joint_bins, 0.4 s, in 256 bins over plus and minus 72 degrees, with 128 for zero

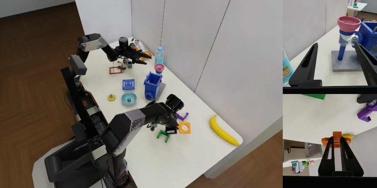R joints 6 98 -68 32 -12 -137, 346 -318 95, 52 -14 -84, 57 80 21, 14. L joints -10 121 -57 -62 -49 -4, 455 123 162, 51 -86 -2, -86 -51 8, 68. Camera -15 -563 831, 34 54 -77, 85 -53 0

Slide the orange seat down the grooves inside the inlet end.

133 130 110 138 130 151 0 133 114 130 161 138 142 178
